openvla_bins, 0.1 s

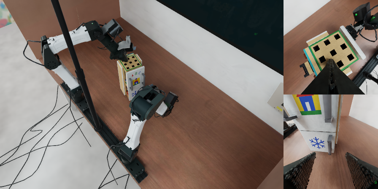R 35 3 1220, -55 -46 70, 82 -45 35, 74. L -87 -193 1107, 56 51 65, -6 81 -58, 0. Camera 1070, 0 -59 -81

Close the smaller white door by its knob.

128 128 128 128 128 128 209 128 126 126 128 130 128 0
